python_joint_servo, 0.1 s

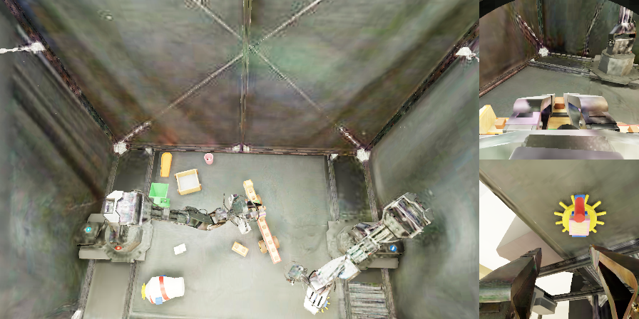R joints 36 -13 40 19 59 59, -215 -287 107, -26 -13 -96, 83 -54 -16, 49. L joints 4 17 29 -31 -35 22, 106 -78 149, 36 -90 -26, -93 -37 0, 12. Camera -219 11 1244, 44 0 -90, 3 -100 2
right.servo_j([0.632, -0.225, 0.706, 0.332, 1.033, 1.036])
right.gripper.move(0.049)
left.servo_j([0.065, 0.290, 0.510, -0.549, -0.610, 0.379])
left.gripper.move(0.012)

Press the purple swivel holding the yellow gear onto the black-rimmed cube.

right.servo_j([0.682, -0.155, 0.689, 0.298, 1.072, 1.080])
right.gripper.move(0.050)
left.gripper.move(0.000)
